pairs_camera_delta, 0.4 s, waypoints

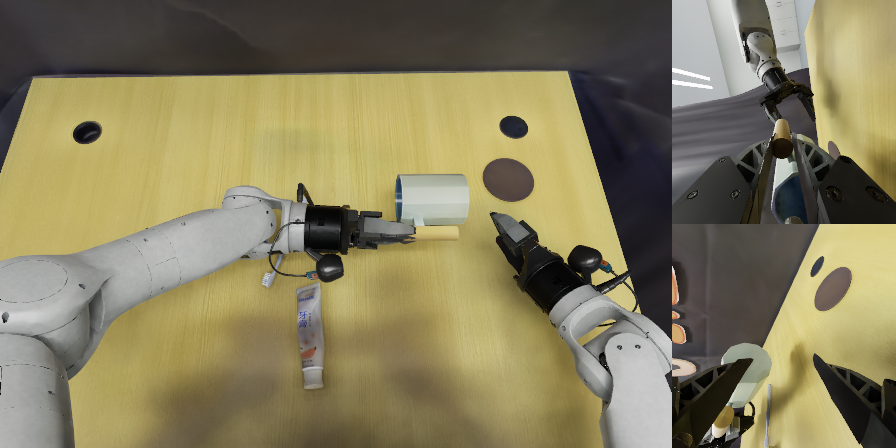R 264 8 777, -39 -63 67, 41 54 74, 82. L 117 15 723, 100 5 -2, 0 28 96, 23. Camera 818, 0 -44 -90

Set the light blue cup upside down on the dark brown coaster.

R: position x=-73 y=+31 z=-73 rotation rx=-8.0 ry=-27.3 rz=+2.6 | L: grip=-23
